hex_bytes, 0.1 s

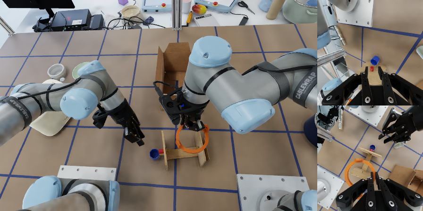R 44 565 244, -13 99 -6, -46 0 89, 11. L -120 645 221, 38 82 -44, -7 50 86, 36. Camera 775, -7 87 49, 100 8 0

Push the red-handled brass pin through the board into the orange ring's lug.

8197FC8267F67F980DFF7800800800800800800969
